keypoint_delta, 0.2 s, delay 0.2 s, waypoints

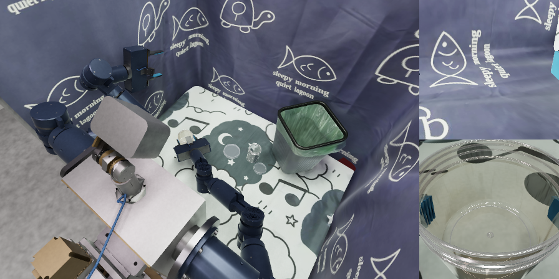R -122 965 681, -33 47 82, 93 1 37, 79. L -210 599 808, 58 34 74, -19 94 -28, 92. Camera 1017, 0 82 58, 100 0 0

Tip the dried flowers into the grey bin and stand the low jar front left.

R499503499506502501494499498 L500499500501497501499505499
